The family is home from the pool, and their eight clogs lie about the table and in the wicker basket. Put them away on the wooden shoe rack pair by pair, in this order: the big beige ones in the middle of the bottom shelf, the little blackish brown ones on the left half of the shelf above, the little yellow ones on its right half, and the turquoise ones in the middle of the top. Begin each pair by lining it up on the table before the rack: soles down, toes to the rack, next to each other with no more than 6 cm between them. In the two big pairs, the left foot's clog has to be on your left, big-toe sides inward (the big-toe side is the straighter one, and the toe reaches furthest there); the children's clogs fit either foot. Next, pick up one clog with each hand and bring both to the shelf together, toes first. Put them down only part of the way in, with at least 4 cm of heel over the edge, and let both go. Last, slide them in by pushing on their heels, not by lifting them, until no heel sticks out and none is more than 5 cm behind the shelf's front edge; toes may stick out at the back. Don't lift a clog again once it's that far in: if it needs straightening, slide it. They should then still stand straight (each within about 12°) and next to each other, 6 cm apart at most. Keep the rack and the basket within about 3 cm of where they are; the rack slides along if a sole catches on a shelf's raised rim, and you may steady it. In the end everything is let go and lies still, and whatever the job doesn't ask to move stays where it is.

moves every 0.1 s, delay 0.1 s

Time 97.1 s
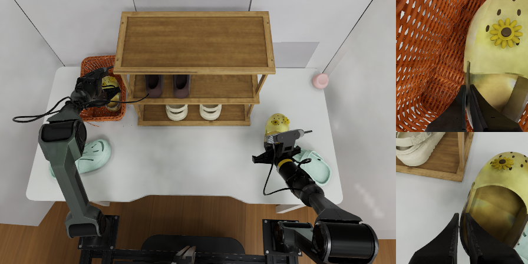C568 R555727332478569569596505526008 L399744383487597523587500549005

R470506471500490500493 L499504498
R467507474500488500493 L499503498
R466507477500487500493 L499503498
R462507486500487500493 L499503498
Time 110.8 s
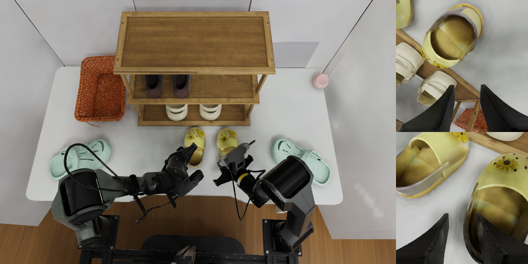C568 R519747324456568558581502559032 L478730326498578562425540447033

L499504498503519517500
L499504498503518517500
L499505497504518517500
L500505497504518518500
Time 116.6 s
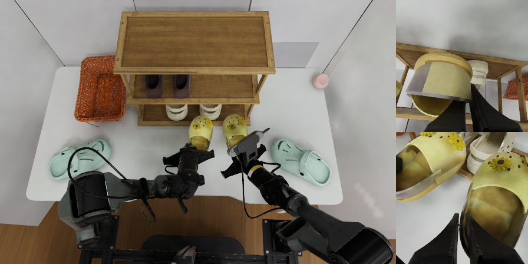C568 R525716325459566563582498557008 L488717329498568573401511488005

R515444502497500501493 L514438505501500498495
R510453516497502504493 L509448518500496496495
R507461526497504505493 L505459528499493495495
R504478534498503503493 L502477538499494497495
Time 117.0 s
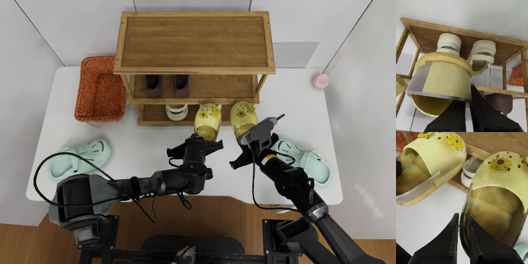C568 R529694331458564564584501555008 L494695333500568574402516485005

R501493539497503502493 L500490544500496499495
R500503538496501500493 L500501542
R500507538497501500493 L502506542
R500508538 L505507542
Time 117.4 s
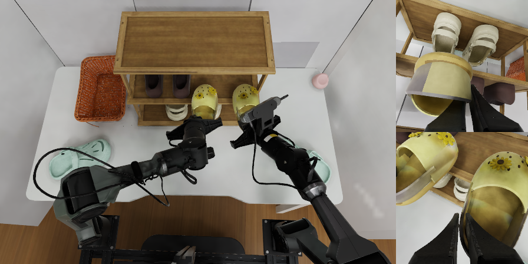C568 R529692342458564565585502552008 L492692345495568573404516479005

R500512535 L506510538
R501514532 L506513534
R501516523 L506516524
R501518515 L506518517
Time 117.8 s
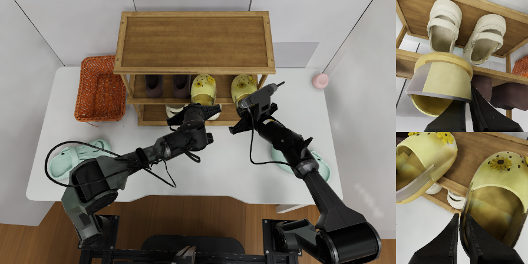C568 R529695353458564564585503552008 L491695356495568573404516479005

R500514507 L507513510
R501509503 L506508507
R501507500498500500525 L504505505501502500529
R501508499497500500525 L503503505501501500529
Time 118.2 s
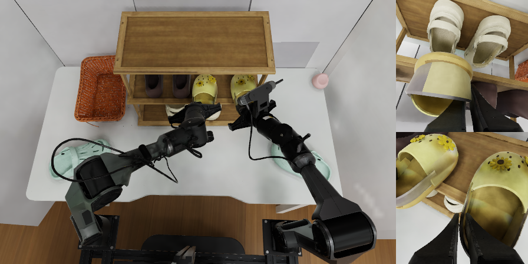C568 R529697356458563566585502552011 L492698358496569573404516479009

R501508498497500500518 L503504505501501500521
R501508498497500500500 L503504505
R503493493497500500500 L501489498
R506478488 L499473490
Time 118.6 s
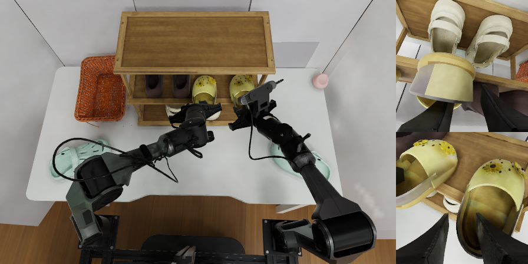C568 R529697356459563565586502552032 L493699359496568573403516480033

R511473485502504501500 L501467484500503499500
R514473484508509500500 L504466477499504498500
R514485485513512501500 L509478476498506496500
R514497487516514502500 L511489476498507496500
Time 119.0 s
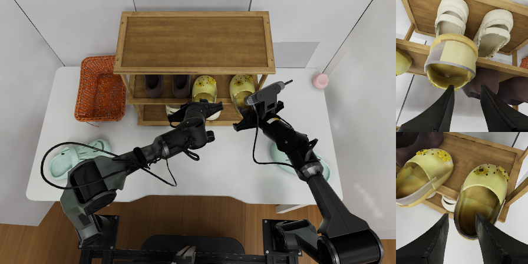C568 R533690353463561570589501546032 L494690355500567574403518483033

R512504487519512503500 L511498477498508496500
R511504487521510504500 L512504476497509497500
R509505487522507505500 L512508476497509498500
R505507487521504506500 L512510475497509499500
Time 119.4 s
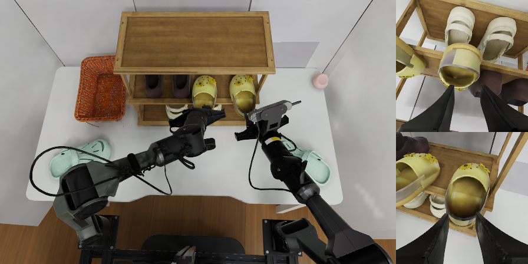C568 R538693348473545585594495532032 L497689349508568573403521490033

R501508489518502506494 L510513478497508501492
R498509492514500505494 L508514482497507501492
R497510495511499505500 L506512485498505501495
R496509496508498505500 L505511488498504501500
